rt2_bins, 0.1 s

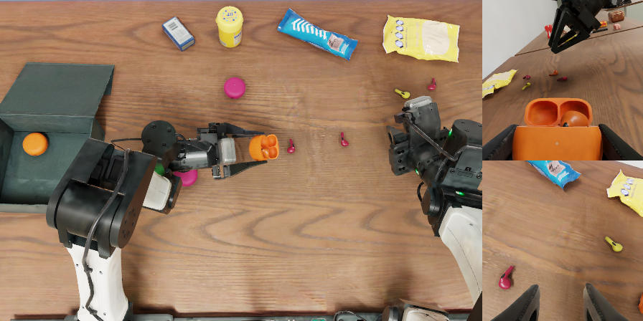R 364 -272 127, 80 17 -58, 28 -95 11, 29. L 325 -8 127, 10 -100 0, -96 -9 -25, 49. Camera 31 31 906, 33 -1 -94, -1 -100 1

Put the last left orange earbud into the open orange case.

0 132 115 122 131 123 106 170 128 128 128 128 128 128 149
